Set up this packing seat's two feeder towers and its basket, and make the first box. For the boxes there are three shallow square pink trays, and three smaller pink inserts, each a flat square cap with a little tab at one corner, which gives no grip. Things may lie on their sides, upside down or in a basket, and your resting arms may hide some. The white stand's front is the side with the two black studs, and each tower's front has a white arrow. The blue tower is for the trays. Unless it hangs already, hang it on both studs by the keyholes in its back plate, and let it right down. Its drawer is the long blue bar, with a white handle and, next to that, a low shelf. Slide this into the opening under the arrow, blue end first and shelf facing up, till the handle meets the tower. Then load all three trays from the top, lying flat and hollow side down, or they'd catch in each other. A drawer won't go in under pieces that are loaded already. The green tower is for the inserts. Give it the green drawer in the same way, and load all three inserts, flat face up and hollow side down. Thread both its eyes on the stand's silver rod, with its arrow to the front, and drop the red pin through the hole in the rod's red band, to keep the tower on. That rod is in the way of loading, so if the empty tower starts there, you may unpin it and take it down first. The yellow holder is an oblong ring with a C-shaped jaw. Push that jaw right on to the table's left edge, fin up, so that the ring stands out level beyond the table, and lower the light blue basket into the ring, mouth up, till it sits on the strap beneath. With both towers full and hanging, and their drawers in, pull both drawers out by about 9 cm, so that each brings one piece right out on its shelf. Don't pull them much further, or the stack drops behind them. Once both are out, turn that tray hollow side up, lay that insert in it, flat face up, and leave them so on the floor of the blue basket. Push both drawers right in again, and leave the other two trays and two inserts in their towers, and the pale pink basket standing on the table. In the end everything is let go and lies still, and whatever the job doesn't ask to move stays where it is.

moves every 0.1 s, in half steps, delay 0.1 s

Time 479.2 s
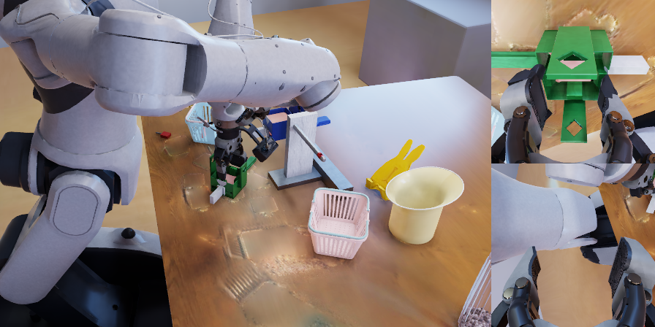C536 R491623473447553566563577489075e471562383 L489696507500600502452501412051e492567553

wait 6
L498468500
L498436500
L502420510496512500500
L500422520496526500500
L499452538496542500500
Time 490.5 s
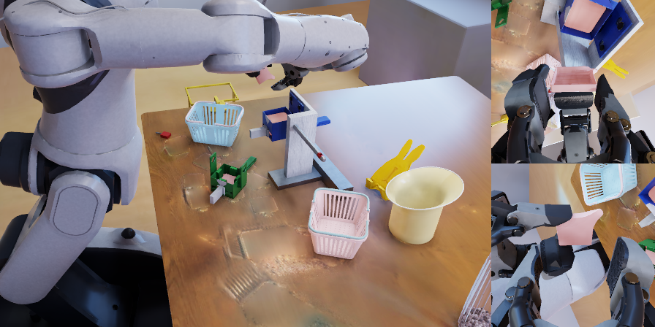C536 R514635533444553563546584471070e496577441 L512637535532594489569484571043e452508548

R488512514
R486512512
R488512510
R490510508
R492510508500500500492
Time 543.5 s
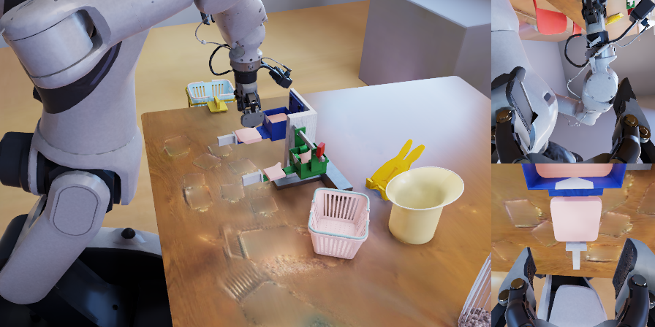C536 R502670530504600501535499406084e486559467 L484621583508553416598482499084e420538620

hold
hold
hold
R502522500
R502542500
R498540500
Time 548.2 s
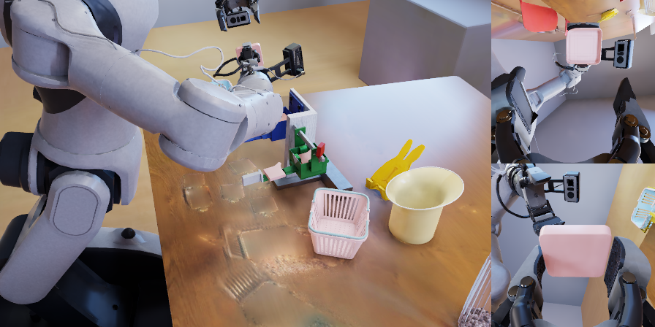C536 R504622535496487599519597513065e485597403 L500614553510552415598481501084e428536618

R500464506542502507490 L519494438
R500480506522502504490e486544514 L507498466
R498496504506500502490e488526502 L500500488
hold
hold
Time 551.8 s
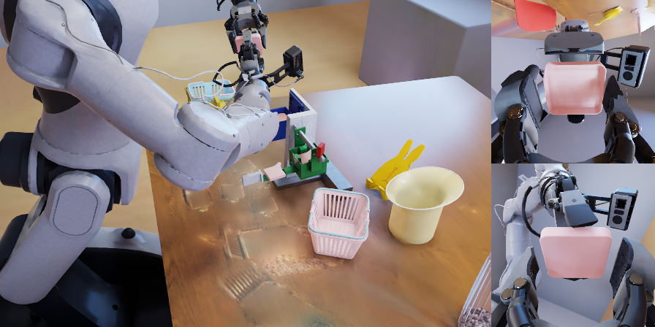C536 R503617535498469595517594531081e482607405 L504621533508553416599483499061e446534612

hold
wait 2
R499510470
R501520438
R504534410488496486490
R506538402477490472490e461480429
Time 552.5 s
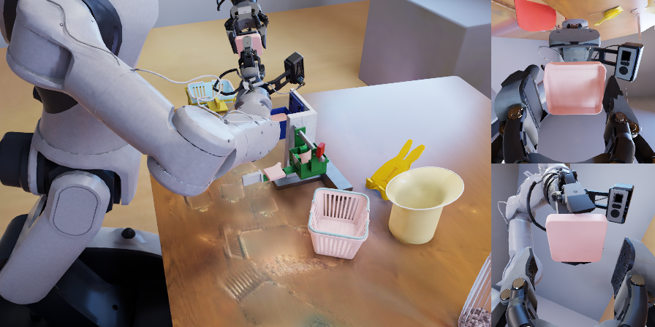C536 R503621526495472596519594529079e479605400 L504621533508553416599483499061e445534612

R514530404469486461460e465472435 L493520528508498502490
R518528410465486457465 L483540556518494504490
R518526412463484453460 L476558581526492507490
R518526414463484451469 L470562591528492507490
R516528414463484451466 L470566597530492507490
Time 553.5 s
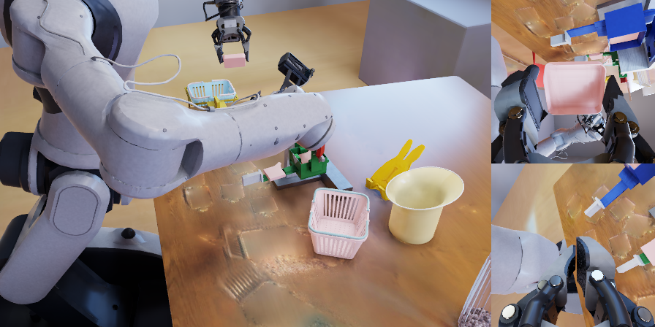C536 R507639482472550582583556494000e467588379 L492648572509585448600493505061e439532613

R510522418465482453500 L468568599532492507490
R508522418465482453500 L466570599530492509490
R508522418465482453500 L466570599530490509490
R508522418465482455500 L464568599532490509490
R508522418463480455500e453502475 L464568599530492509490
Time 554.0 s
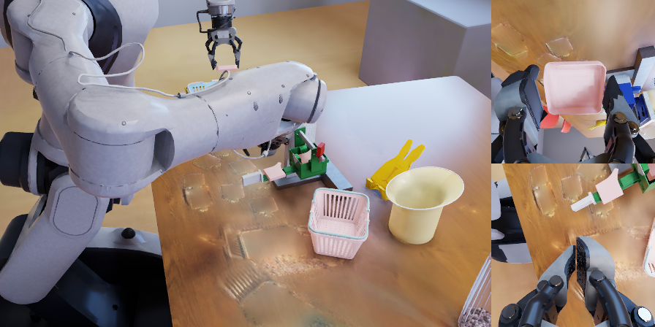C536 R509646460489582556599515498000e458583373 L485665597506596474599497512061e443535614

R508524418463480453500e447504475 L466568597530492509490
R504526420465482455500 L466570597530492509490
R500526418465482457500 L466568595530492509490
R502526418465480457500 L466568597530490507490
R500528420465480457500 L466570595530490507490
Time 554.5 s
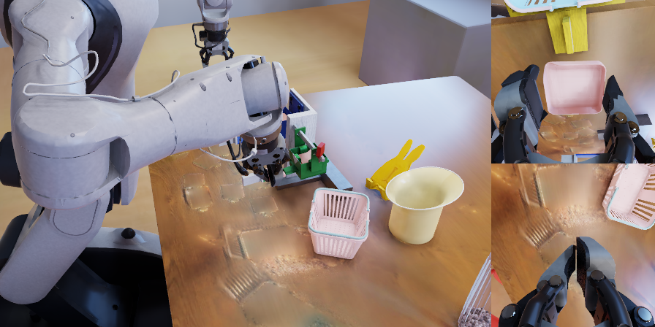C536 R513653439521594526595474517000e446583367 L477682622501600502598499518061e448545616

R497526432471484463500 L464570593530492509490
R493522442475488470500 L464568593530492509490
R493514468488494486500 L470558579524492508490
R492506492 L473548565520492506490
L485528534512496504490
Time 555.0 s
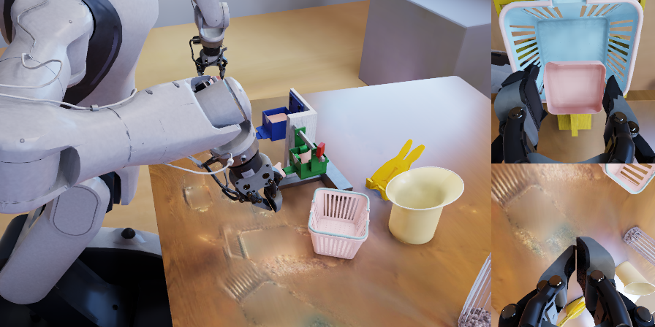C536 R513657427539591513586459531000e435582364 L470697643494596526597500525061e452558619

L492510508
hold
hold
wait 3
L500526500498500498490
L500550500496500498490
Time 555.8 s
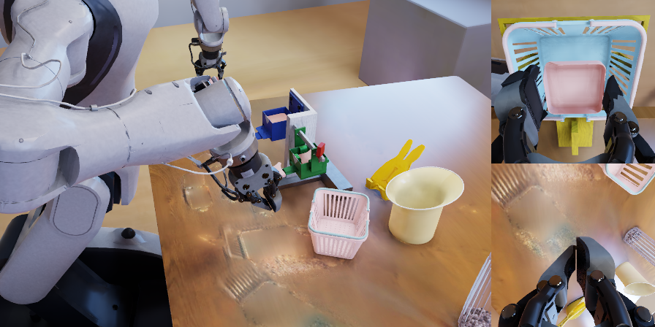C536 R513657427539591513586459531000e435581364 L470699644493596527597500525061e454563619

L494564500494500498490
L492564500
L492542500
L496536498498500500490
L500536500
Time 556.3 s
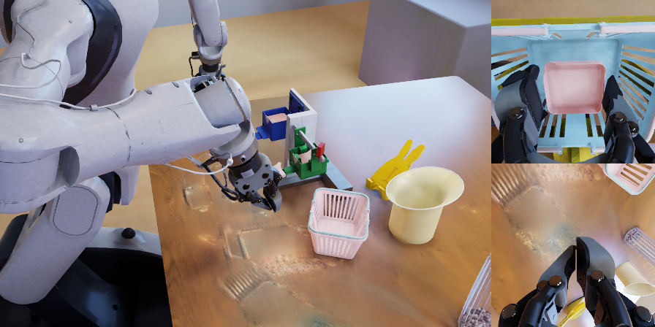C536 R513657427539591513586459531000e435581364 L470712644495597524597499525060e457573618

L496536500496500500490
L496530500
L498524502
L500520500
L500516500
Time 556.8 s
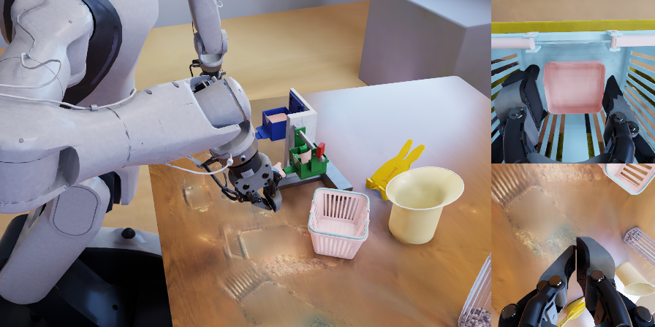C536 R513657427539591513586459531000e435581364 L469719644495597522597500526060e459580616

L500514500
L498514500
L498514500
L500514500
L500508500
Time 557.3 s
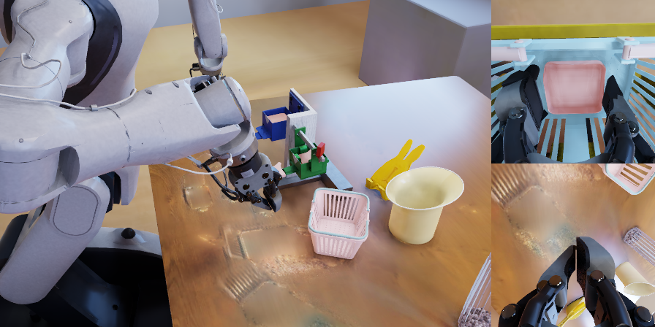C536 R513657427539591513586459531000e435581364 L469722644494597522597500525060e460583615

hold
hold
hold
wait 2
L500500500500500498514
L500500500500500498510
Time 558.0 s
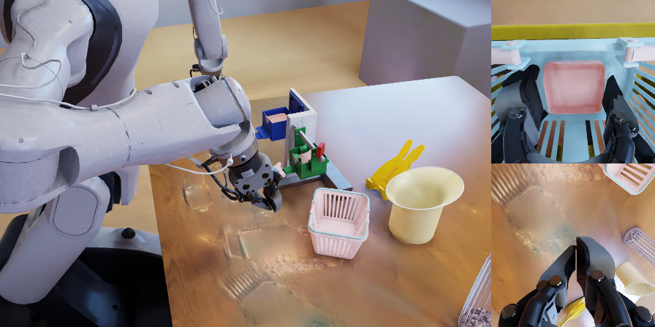C536 R513657427539591513586459531000e435581364 L470722644495597522597499525062e460583615

L498500500500500500508
hold
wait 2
L498468500
L498436500
L502412500
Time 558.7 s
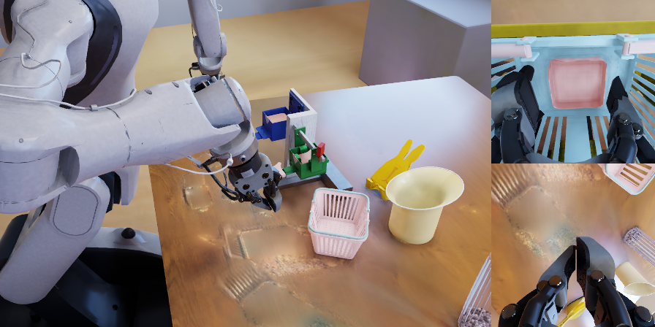C536 R513657427539591513586459531000e435581364 L468717645495597523597499525070e458577617

L506402498
L510400488498502498500
L516402476498506498500
L521430454500510498500e472436503
L525456439502514496500e490460496
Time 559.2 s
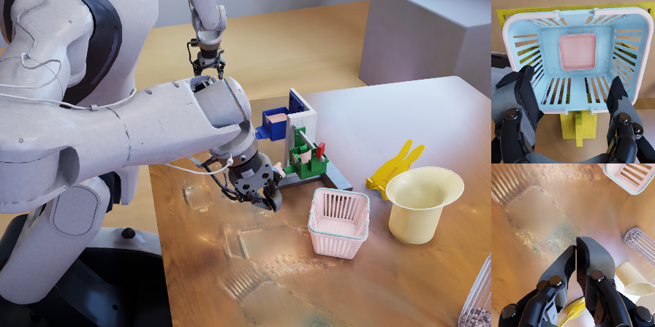C536 R513657427539591513586459531000e435581364 L470695641495597523598500521070e451558620

L523470428500518496500
L515480452500514500500
L515482452500512500500
L519478444500514500500
L523474428498518498500
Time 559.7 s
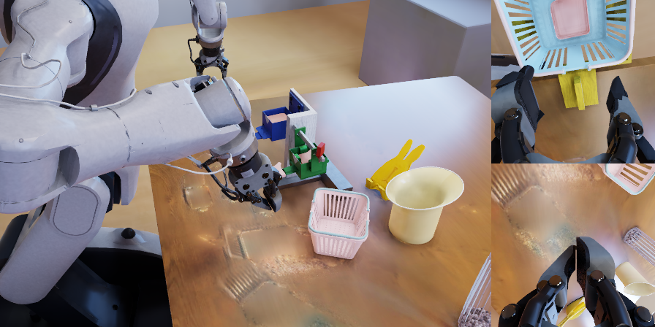C536 R513657427539591513586459531000e435581364 L474689626499597524600499508070e452552618

L517482450500514498500
L515482450500514500500
L519478442502516500500
L525474427500518498500
L517482448500512498500
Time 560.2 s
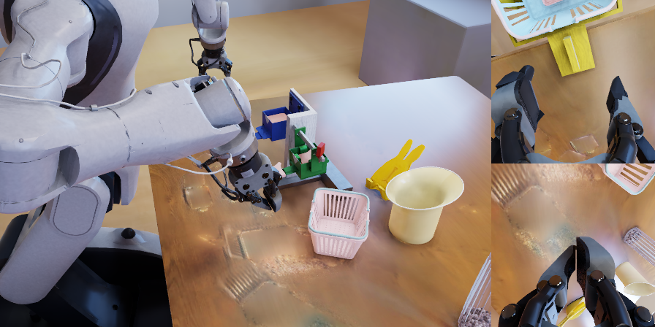C536 R513657427539591513586459531000e435581364 L478684612503597524600498495070e455548614

L515482450500512498495
L517478442500516500495
L521476428500518500500
L517482450500514500500
L513484448500514500500
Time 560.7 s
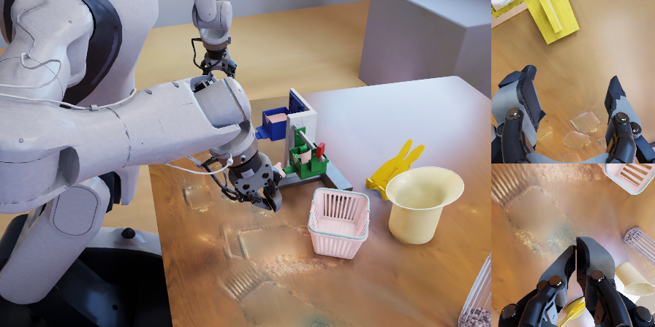C536 R513657427539591513586459531000e435581364 L482679598507597524598497483066e460545610

L515480442500516500500
L519476428500518500500
L513484450500512500500
L513486448500514500500
L515484440502516500500
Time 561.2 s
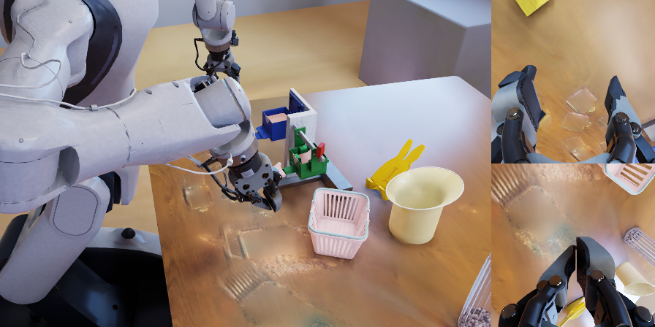C536 R513657427539591513586459531000e435581364 L487674583510597524595497470066e466543604

L519480428500520498500
L511486450500514500500e516500482
L511488450500514500500
L515488438500516500500
L519488426500520500500
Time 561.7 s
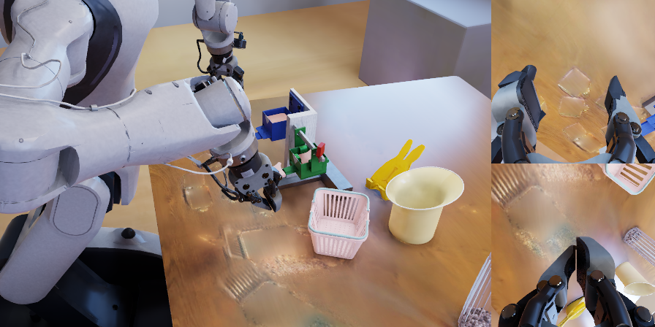C536 R513657427539591513586459531000e435581364 L490671570514596522591497458066e471542597

L513492448500514500500
L515494450502514500500
L519492440502516500500
L523492426500520498500
L515494450500514498500
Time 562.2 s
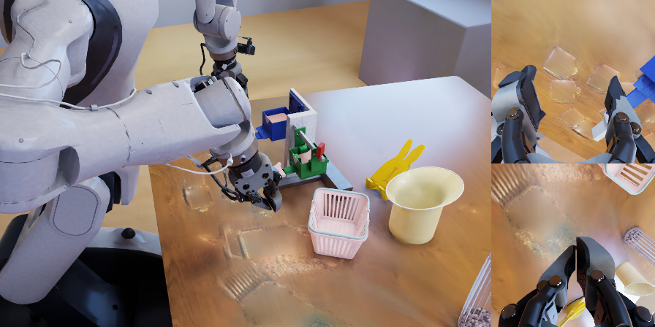C536 R513657427539591513586459531000e435581364 L494669555517596521584497445066e478543587

L513498450502512500500
L519498440502516500500
L522498424500520498500e525514453
L515498448500514498500
L513500448500512500500
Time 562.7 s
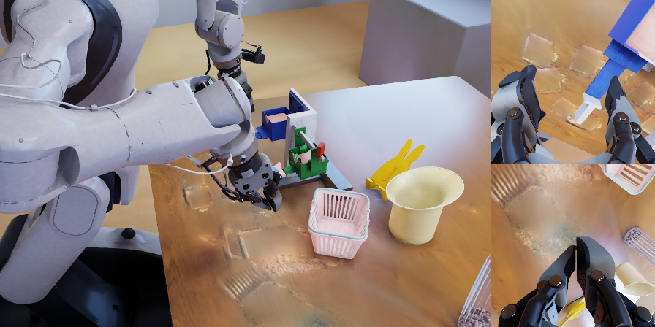C536 R513657427539591513586459531000e435581364 L498668540521596519575497434066e483544576

L517500440502516500500
L523500426500518498500
L515502448500512500500
L515502448500514500500
L517502438500516500500
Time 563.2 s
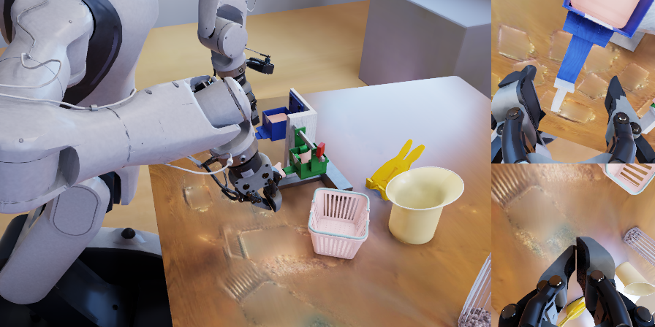C536 R513657427539591513586459531000e435581364 L502668528523596517567498426066e486546567

L520500424500520498500
L515500446500514498500
L515500446500512500500
L517502438502516500500
L520502424500520498500e507524458
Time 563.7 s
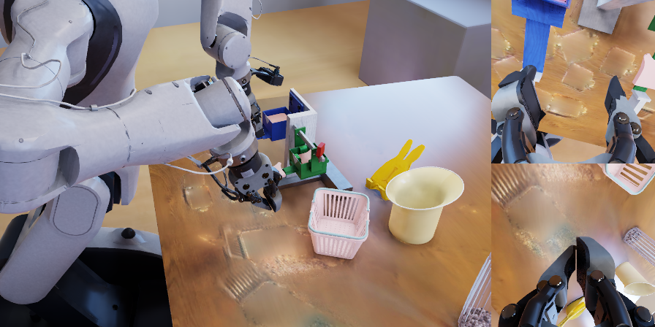C536 R513657427539591513586459531000e435581364 L506669512526596515556498417066e488549557

L513502448500514498500e505520474
L513502448500512500500
L517500442500514500500
L517500438498514498500
L513500450500512498500
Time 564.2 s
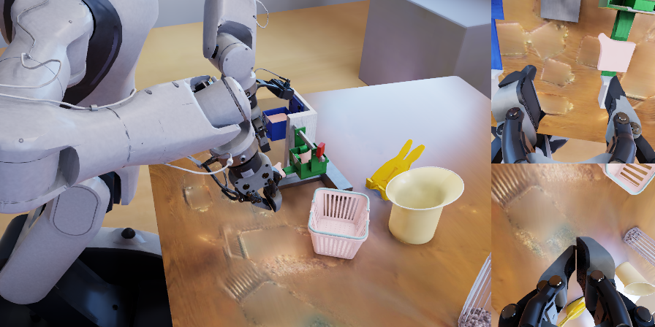C536 R513657427539591513586459531000e435581364 L510669498528595511545497411066e489553549

L507502468500508500500
L507500472500506500500
L508500476500506500500
L505500474
L506500482500504500500e496498480
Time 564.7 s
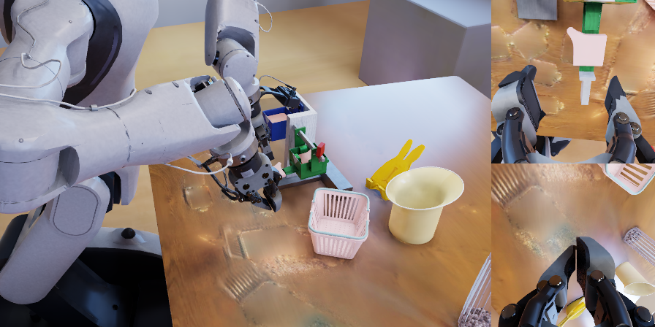C536 R513657427539591513586459531000e435581364 L512669491529595510540498408066e489555543

L504500484e496496480
L508498488502504498500
L508498486502504498500
L506500486500504500500
L504500490
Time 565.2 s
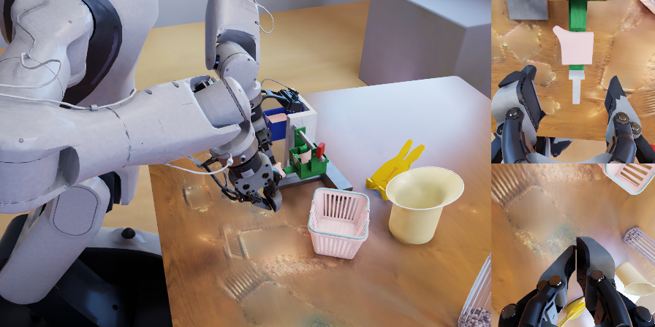C536 R513657427539591513586459531000e435581364 L513669487529595509536498407066e488555540

L500500494
hold
hold
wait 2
L506522504500500504500
L510538506498500506500
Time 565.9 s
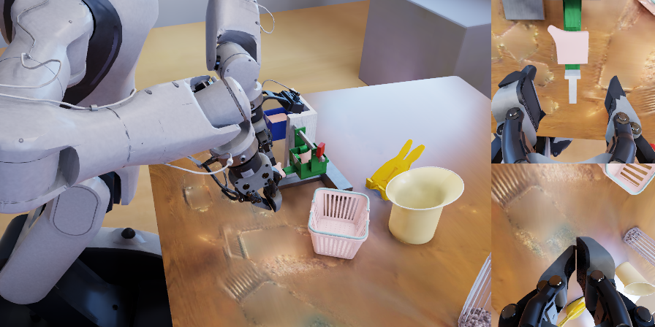C536 R513657427539591513586459531000e435581364 L514670486528596509536498407066e488557540

L508536508498500506500
L508530508500500504493
L510526506500498502493
L506524506500498500495
L504520502
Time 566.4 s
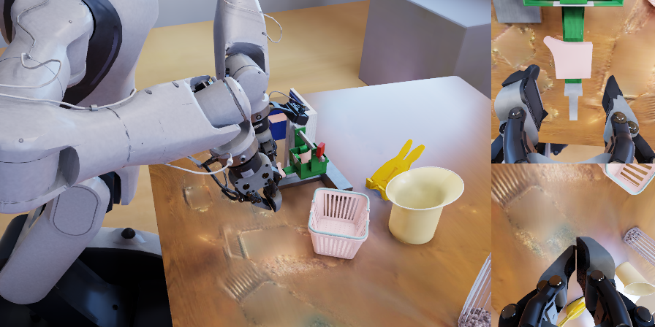C536 R513657427539591513586459531000e435581364 L515678488525596508536498407060e489562540

L504516502
L504514502
L504514502
L504516502
L504514502
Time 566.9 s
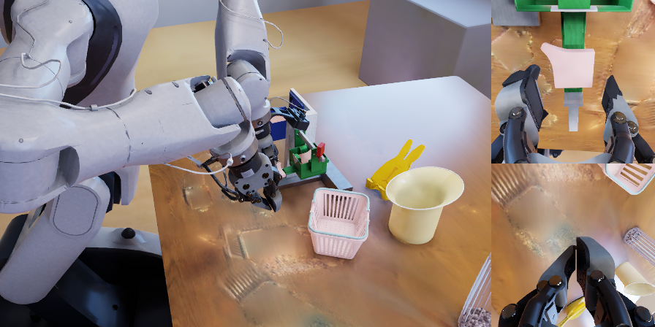C536 R513657427539591513586459531000e435581364 L516682488525596508536498407060e490565539

L502508502
hold
L500500500500500500467
L500500500500500500467
L500500500500500500477
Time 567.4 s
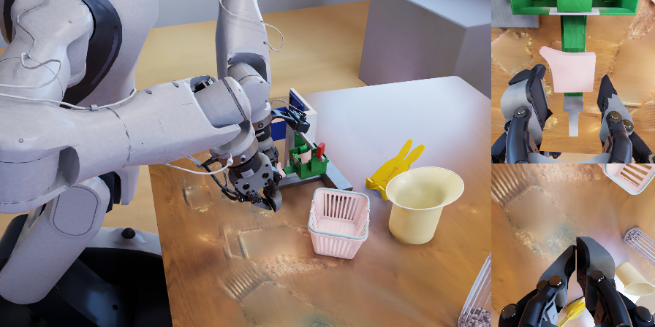C536 R513657427539591513586459531000e435581364 L517682488525596508536498407038e490565539

L500500502500500500489
L500500502500500500489
L500500500500500500489
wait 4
L498480500
L496458500
L498446498
L500448498
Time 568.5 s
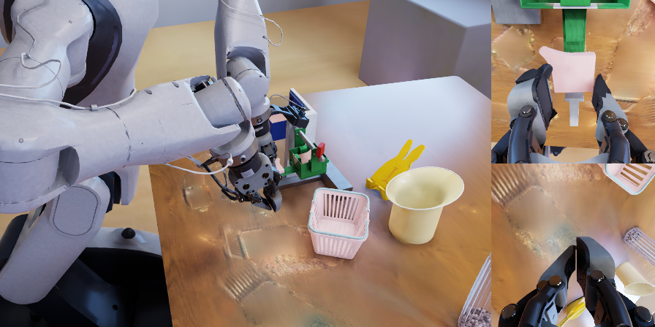C536 R513657427539591513586459531000e435581364 L516676488525596508536499407038e489562540

L500468500
L502488502
hold
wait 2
R490514520 L493484526500494500490
R481528542 L485470550500486502490
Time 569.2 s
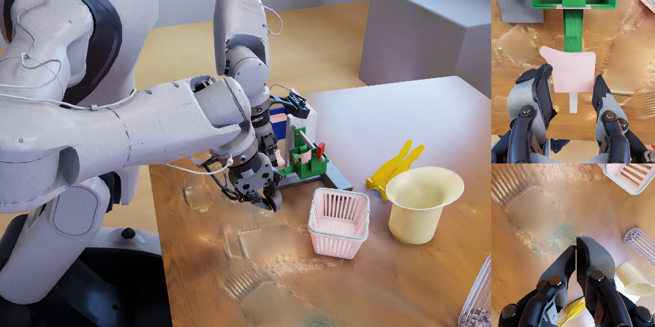C536 R514657428540591513585458530000e436582365 L515672490525596509538498407038e489557543

R479528542 L491472542500488500490
R477530542 L491470542500488500490
R477534546 L483466552498486502490e487448530
R469540559 L485460562498482500490e483440536
R479526540 L493474544502490498490
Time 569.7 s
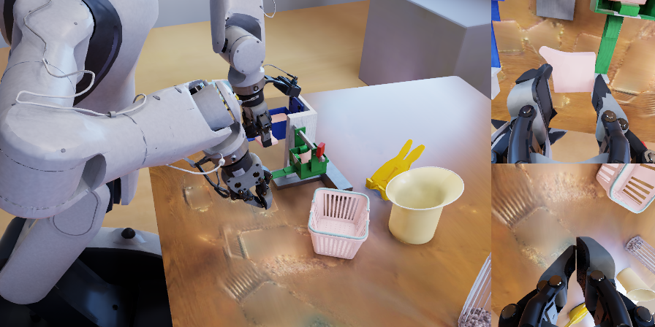C536 R509665439540591513586458530000e443586367 L511664502522597511550498413038e487548551

R479528540 L491474544502490500490
R479532544498498502500 L485470554500486502490
R469540559 L485462566500482500490
R481526540 L491476542500488500490
R481528538 L489478542500488500490
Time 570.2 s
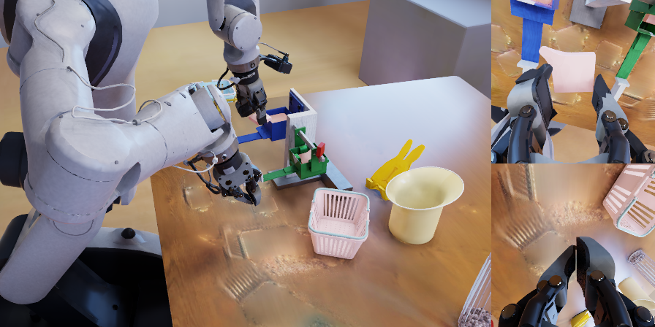C536 R504672450539591513586459532000e453593372 L508657515520597514560499420038e483538562

R481534542 L483476556498484500490
R471542557 L481472570500480500490
R479528538e518536522 L489482546500488500490
R479526538502498504500e516538524 L489486544500488500490
R479532544 L483486558498484500490
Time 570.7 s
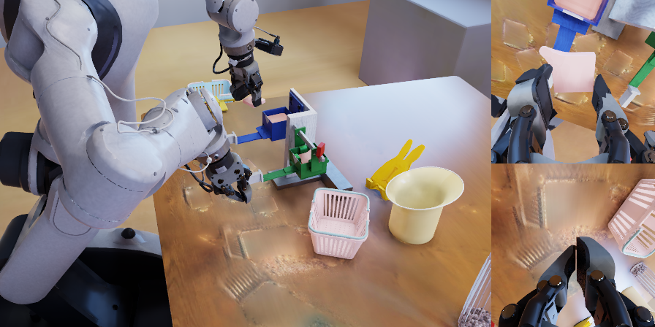C536 R500678458538591513586460532000e459600377 L504652527518597515569499427038e479533571

R475540557 L479486572500480500490
R481528538 L487490548500486500490
R479528538 L487494548500486500490
R479532542498498500500 L483496560498482500490
R471540557 L479496574498480502490
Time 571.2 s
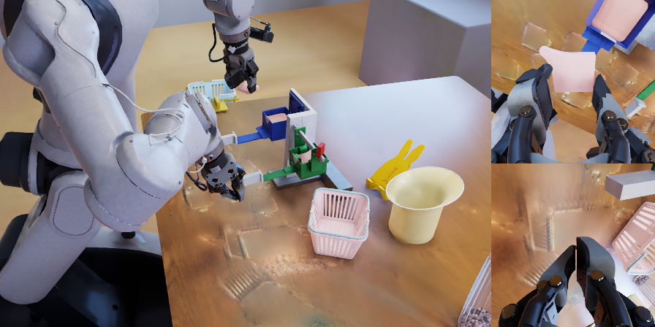C536 R495687470538592513586460532000e464609385 L499650543515597517580498440038e472530582

R481526538 L487496548500486500490
R485520530 L487500546500486500490
R487520526 L481504560500484500490
R483524532 L479506574500480500490e461514567
R486518522 L485504548500486500490e473512547
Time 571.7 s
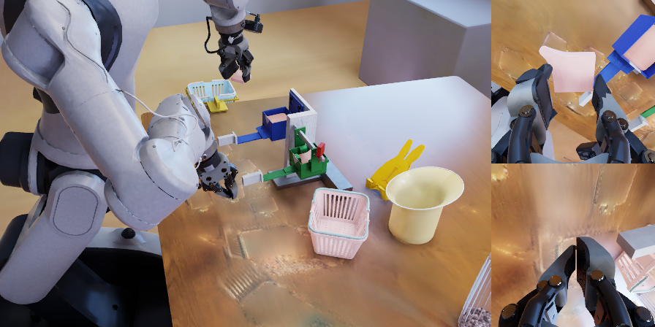C536 R491691477538592514586460532000e467614392 L496651557513597519587498450038e466530593

R494508510 L485508544498486500490
L483510558498484500490
L477514570498480500490
L485508546500486500490
Re510490502 L485512544500486500490
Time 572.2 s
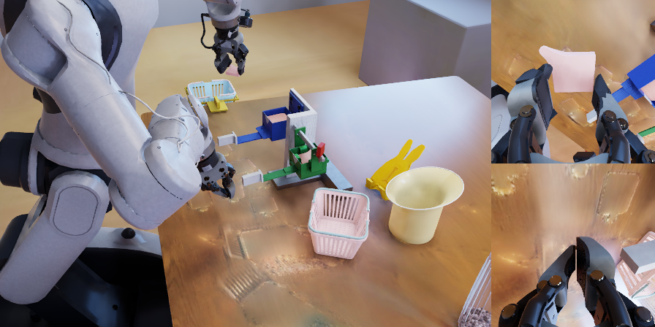C536 R491692479537592514586460533000e468616394 L492653570510598520593498462038e457534605

Re512488502 L485518556500484500490
L479522568498480500490
L487514544498488500490e465520535
L487516546500488500490
L487524558500484500490
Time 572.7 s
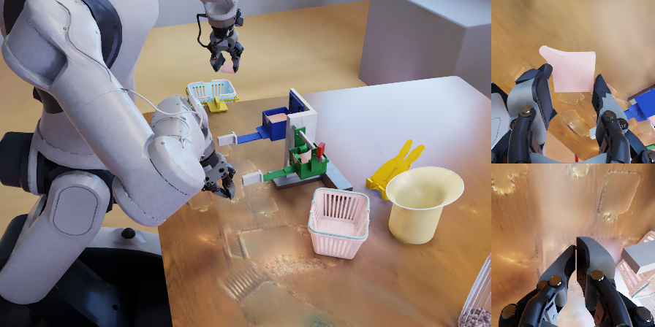C536 R491692479537592513586460533000e469615394 L488657582508598520596498473038e449538613

L481530568500480500490
L489518544500486500490
L489520542498488500490
Re510488500 L487528552498486498490
Re512488502 L479538564500482500490
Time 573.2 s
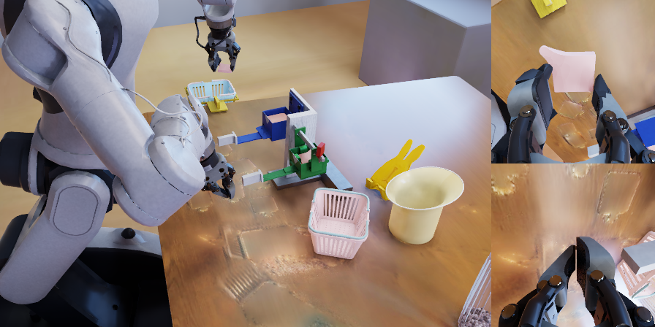C536 R491692479537592513586460532000e470614394 L484665597505598520599498487038e442543618

L487524542500488500490
L491526542500488500490
L489536550500486498490
L483544562500482500490
L485530538500488502490
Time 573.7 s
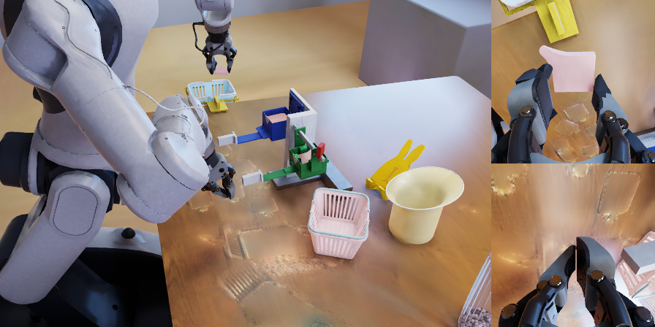C536 R491692479537592513586460533000e471613395 L481672608503598520600497498038e438548622

L489532538502490500490
L487542546500488500490
Re510488502 L481552556500486502490
Re512486502 L487534538500490500490
L487534536500490500490
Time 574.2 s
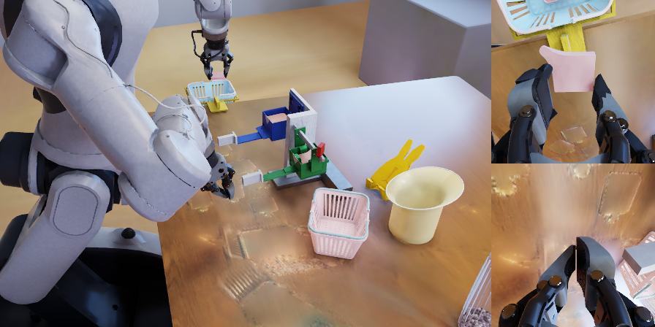C536 R491692479537592513586460533000e471612395 L478681618501598521600498507038e436554624

L487544544500488500490
L483554554502486500490
L489534534500490500490
L487534534500490500490
L489538540500490500490
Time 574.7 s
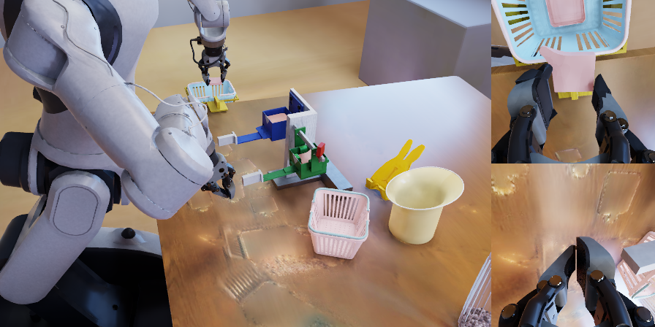C536 R491692479537592513586460533000e472611395 L476690627500598521599497516038e434562626

L483542544500490502490
Re508488502 L489534534500492500490
Re510488502 L492522524502494500490
L492518518
L494516516500496500490
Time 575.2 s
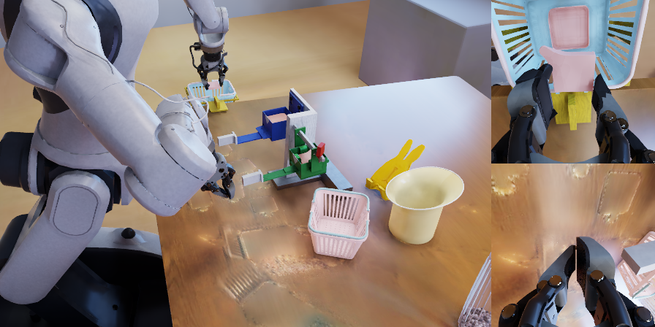C536 R491692479537592513586460533000e473610396 L473698635498598521597497523038e437566626

L494514518
L496512514500496502490
L498510512
L498510512502498500490
Re508488502 L498510512
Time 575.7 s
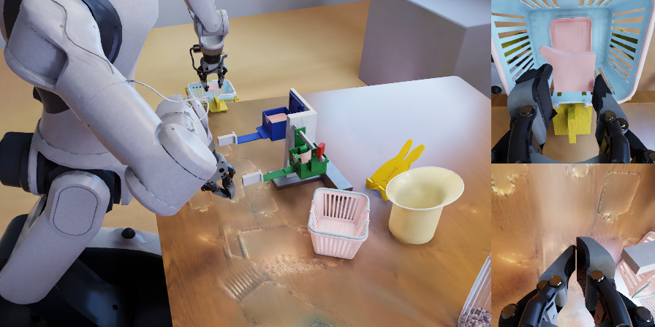C536 R491692479537592513586460533000e474610396 L472701638497598521597497525038e439567626

Re510488502 L498510510500496500490
L500506508
L500502504
hold
hold
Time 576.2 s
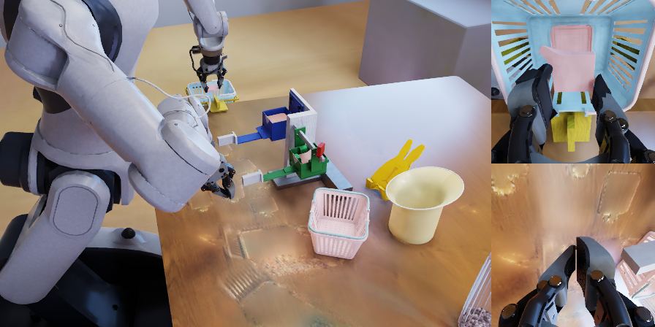C536 R491692479537592513586460533000e475609396 L472702639497598521596497527038e442569625

hold
L504524500498500498490
L504548500496500498490
L496538502
L494534504498502502490
L500536502
L500536502498500500490
